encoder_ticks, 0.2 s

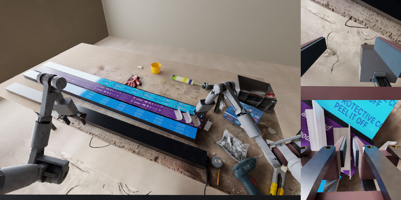R joints 145 -69 -122 -64 38 95 10, 680 -328 73, 20 3 -98, 13 -99 0, 11. L joints -115 -85 103 -114 -12 134 -19, 533 410 192, 4 1 -100, 1 -100 -1, 78. Torso joints 644. Base. Camera 114 1 803, 71 0 -71, 0 -100 0
3702,1261,657,1323,2477,3132,2159,11,744,1078,3219,753,1914,3577,1828,78,644,0,0,2048

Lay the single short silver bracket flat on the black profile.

3702,1261,657,1323,2477,3132,2159,15,744,1078,3219,753,1914,3577,1828,78,644,0,0,2048
